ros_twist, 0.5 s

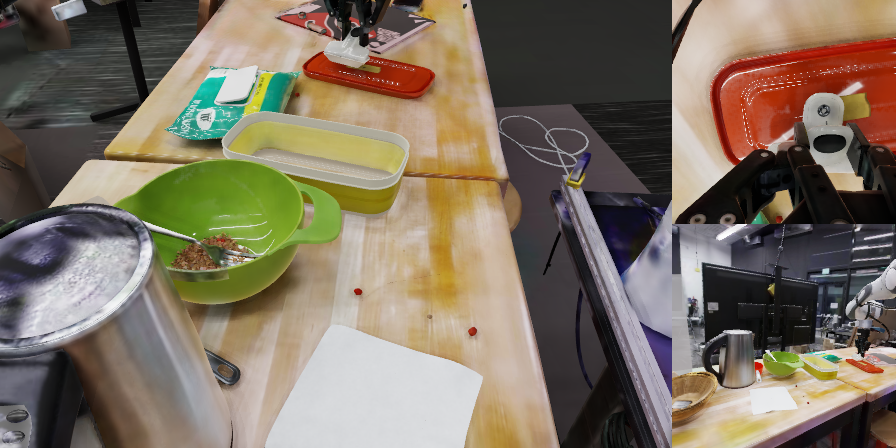R 481 -385 68, -2 1 -100, -86 51 2, 33. Camera 456 563 439, 5 -76 -65, -100 -6 0

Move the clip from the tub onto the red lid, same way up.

twist: {linear: {x: 0.001, y: -0.009, z: -0.037}, angular: {x: 0.01, y: 0.00, z: -0.06}}
gripper: {position: 0.000}
